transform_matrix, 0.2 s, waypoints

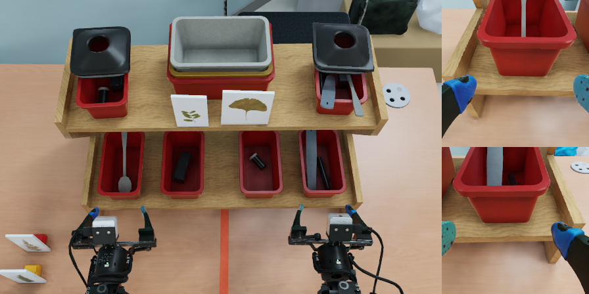R 310 -222 144, 96 -2 -27, -2 -100 0, 92. L 307 215 143, 96 3 -28, 3 -100 0, 91. Camera 25 -3 1019, 45 0 -90, 0 -100 0
right matrix: 0.274 -0.019 0.962 0.310 -0.007 -1.000 -0.018 -0.222 0.962 -0.002 -0.274 0.144; gripper: 0.092
left matrix: 0.277 0.027 0.960 0.307 0.004 -1.000 0.027 0.215 0.961 -0.003 -0.277 0.143; gripper: 0.091

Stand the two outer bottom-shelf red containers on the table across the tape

right matrix: 0.273 -0.027 0.962 0.366 -0.009 -1.000 -0.026 -0.222 0.962 -0.002 -0.274 0.134
left matrix: 0.277 0.037 0.960 0.363 0.007 -0.999 0.037 0.217 0.961 -0.004 -0.277 0.133; gripper: 0.092
